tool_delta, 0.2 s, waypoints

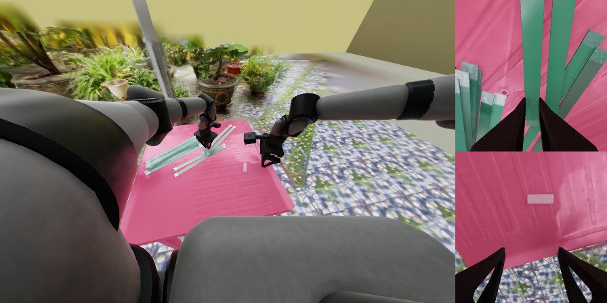R 151 399 339, -18 98 2, 11 0 99, 67. L -104 484 494, 1 100 0, 85 -1 -52, 17. Base. Camera 500, 1 73 69, 100 -1 0

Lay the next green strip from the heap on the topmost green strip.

R500500500500500500501 L500500501500500500483
